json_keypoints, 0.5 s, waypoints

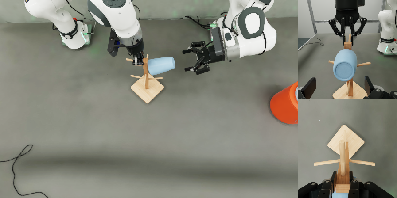R 377 -29 339, -3 15 -99, -100 9 4, 27. L 388 162 348, 3 -94 -35, -100 -3 0, 89. Camera 831 29 1052, -35 -3 -94, 0 100 -3
{"right": {"points": [379.7, -46.8, 457.8, 400.1, -30.8, 338.3, 353.1, -26.7, 340.2]}, "left": {"points": [384.1, 274.0, 390.3, 333.2, 159.8, 348.3, 442.6, 163.4, 348.5]}}

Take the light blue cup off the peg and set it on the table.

{"right": {"points": [379.9, -45.8, 446.3, 390.3, -29.1, 327.5, 370.4, -27.5, 327.7]}, "left": {"points": [385.7, 272.3, 389.9, 334.4, 158.3, 348.0, 443.8, 161.6, 347.9]}}
